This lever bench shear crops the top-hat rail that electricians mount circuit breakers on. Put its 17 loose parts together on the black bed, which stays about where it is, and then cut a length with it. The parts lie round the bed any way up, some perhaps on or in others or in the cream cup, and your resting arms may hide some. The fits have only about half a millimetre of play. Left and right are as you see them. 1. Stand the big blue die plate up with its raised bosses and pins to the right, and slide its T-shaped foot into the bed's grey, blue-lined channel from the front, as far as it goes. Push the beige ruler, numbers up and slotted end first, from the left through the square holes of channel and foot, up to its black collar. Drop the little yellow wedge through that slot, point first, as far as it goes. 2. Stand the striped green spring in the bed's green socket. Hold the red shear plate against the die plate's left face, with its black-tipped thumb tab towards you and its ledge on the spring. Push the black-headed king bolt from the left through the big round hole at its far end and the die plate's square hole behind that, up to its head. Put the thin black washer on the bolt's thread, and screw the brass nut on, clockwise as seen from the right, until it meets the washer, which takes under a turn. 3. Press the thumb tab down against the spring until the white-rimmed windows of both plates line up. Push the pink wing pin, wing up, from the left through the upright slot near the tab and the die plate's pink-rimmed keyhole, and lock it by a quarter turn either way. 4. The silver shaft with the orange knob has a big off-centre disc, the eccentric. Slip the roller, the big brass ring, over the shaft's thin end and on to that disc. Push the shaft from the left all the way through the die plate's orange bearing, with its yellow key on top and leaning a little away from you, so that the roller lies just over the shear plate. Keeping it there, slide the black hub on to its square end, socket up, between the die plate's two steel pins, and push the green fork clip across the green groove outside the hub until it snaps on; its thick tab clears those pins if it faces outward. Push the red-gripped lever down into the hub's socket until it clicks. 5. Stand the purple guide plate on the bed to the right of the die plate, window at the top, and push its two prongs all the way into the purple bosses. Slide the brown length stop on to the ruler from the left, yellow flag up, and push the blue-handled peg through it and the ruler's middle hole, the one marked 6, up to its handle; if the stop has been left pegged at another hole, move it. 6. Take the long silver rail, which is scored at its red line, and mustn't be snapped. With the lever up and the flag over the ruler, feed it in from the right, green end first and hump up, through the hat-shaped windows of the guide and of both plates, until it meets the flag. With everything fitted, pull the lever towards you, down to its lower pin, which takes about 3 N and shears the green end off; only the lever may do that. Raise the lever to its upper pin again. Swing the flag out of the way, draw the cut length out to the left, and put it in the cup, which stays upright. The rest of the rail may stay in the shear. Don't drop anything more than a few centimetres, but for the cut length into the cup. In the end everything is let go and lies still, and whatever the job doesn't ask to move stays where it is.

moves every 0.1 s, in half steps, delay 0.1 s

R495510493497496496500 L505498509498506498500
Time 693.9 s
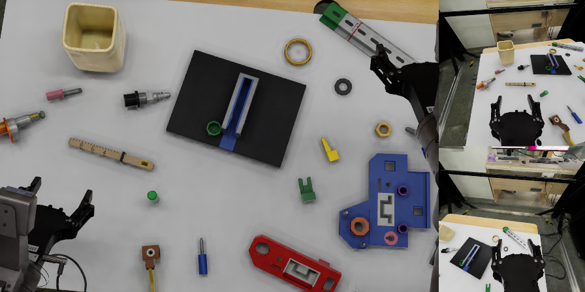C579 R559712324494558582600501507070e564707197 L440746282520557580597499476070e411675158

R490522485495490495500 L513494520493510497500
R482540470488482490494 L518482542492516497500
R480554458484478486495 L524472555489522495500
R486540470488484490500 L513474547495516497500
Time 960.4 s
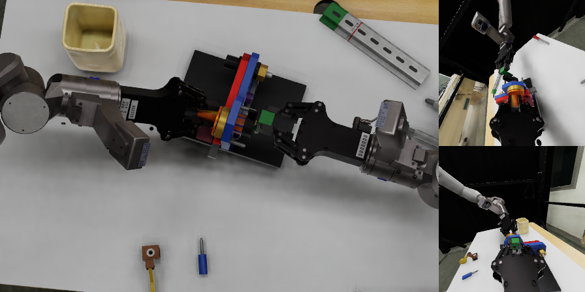C579 R511730303405501531531515594020e604674234 L496740308592540500474558423018e389680250

R496496503
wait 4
L502498498
L504498497
L506498497
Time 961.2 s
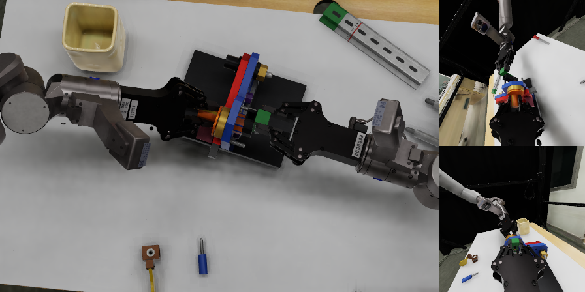C579 R511729304405500531531515594020e604675234 L496740308592540500474558423018e389680250

L500500500
hold
L498500500
hold
R500500500501500506490
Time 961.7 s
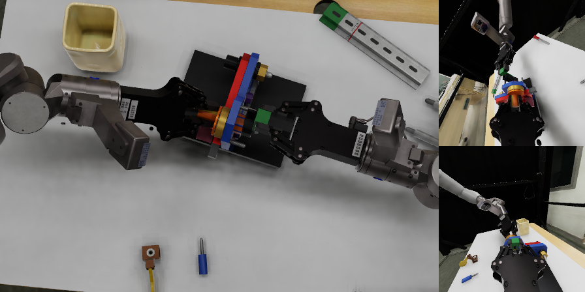C579 R511729304405500531531515594020e603675234 L496740308592540500474559423018e389680250

R500500502501498510490
R498506500499498506490
R494506501
R500500500
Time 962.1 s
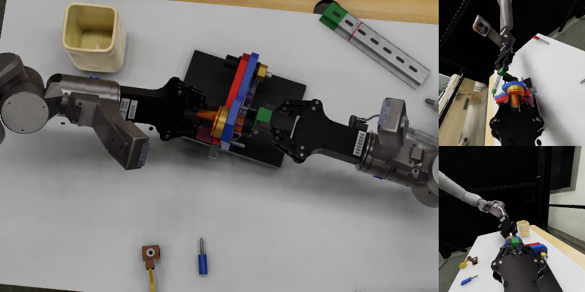C579 R511729304405496530529516594020e602677235 L496740308592540500474558423018e389680250

R500500500
hold
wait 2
R500506498
R499512496
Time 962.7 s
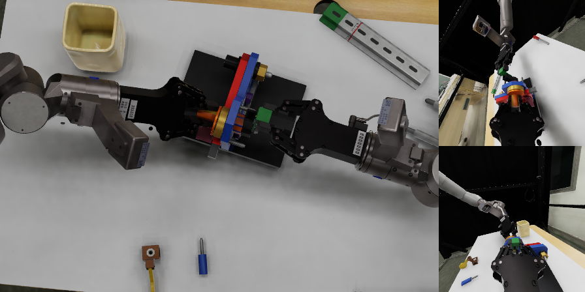C579 R511729304405495530529516594020e601677235 L496740308592540499474558423018e389680250

R497512496
R497512496
R497510496
R497510496
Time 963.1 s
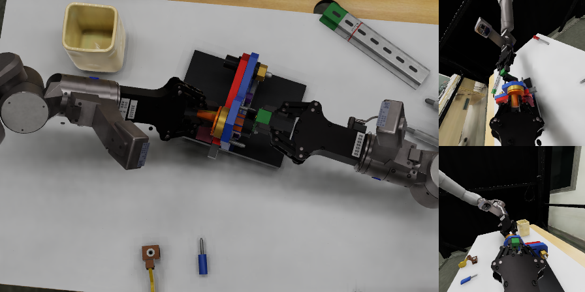C579 R511731304405496530529516594020e601678235 L496740308592540499474558423018e389680250

R497510496
R497510496
R497510496
R500500500
